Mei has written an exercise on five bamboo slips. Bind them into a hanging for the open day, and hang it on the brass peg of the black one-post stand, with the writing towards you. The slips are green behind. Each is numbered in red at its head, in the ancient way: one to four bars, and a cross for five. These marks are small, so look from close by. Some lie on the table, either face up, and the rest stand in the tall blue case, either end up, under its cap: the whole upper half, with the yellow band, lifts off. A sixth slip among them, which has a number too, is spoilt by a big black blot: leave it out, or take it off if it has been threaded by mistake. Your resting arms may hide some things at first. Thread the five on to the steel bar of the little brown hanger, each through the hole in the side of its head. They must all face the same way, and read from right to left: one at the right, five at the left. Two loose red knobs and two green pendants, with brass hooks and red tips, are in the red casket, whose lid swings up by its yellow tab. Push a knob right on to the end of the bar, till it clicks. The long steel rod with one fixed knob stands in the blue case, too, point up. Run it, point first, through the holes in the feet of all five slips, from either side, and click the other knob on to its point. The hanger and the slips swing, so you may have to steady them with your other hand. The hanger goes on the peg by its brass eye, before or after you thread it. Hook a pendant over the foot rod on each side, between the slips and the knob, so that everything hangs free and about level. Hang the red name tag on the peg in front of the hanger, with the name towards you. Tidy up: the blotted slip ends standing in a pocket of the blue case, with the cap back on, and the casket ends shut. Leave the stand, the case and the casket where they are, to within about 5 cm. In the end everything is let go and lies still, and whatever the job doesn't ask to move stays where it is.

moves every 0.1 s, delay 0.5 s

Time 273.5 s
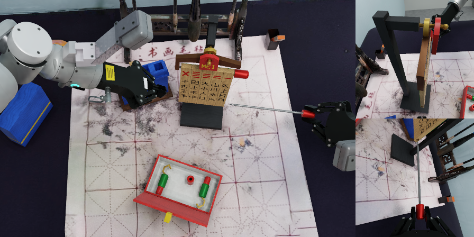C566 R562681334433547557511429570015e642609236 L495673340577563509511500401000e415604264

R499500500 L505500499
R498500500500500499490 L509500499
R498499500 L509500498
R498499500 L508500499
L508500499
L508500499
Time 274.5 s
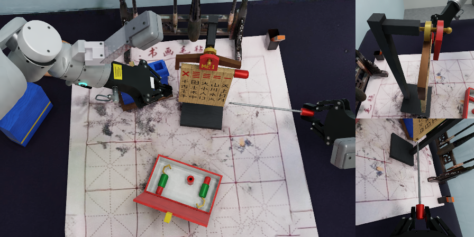C566 R562681335433547557510429570015e641609236 L499674341577564509511501401000e417604265

hold
hold
R499500500
R497500499
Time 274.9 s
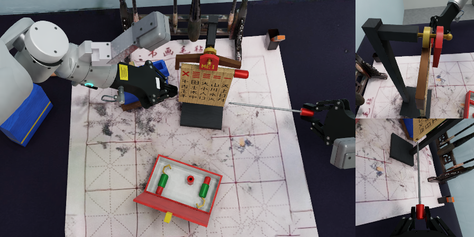C566 R562681335433547557510429570015e641609236 L501674341577564509511501401000e418604265

R495500499
R494500500
R494500501
R493499501
R492499501
R492499501
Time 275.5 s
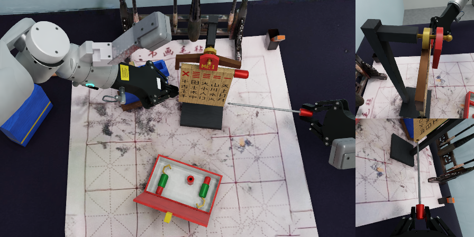C566 R561681335433547557510429570015e641609237 L501674340577564509511501401000e418604265

R494499501
R497499501
hold
hold
